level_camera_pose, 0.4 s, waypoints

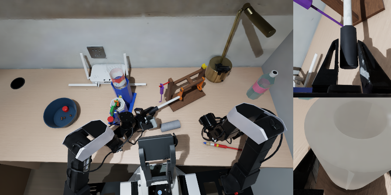R 403 806 276, 84 35 42, 45 0 -90, 71. L -9 764 331, 65 30 69, 33 71 -62, 20. Camera 851, -4 88 46, 100 5 0
R601702319584535542545500410071 L498691333565530569533571438020

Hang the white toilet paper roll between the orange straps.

R601702319584535541544499410061 L498691333565530569533571438000
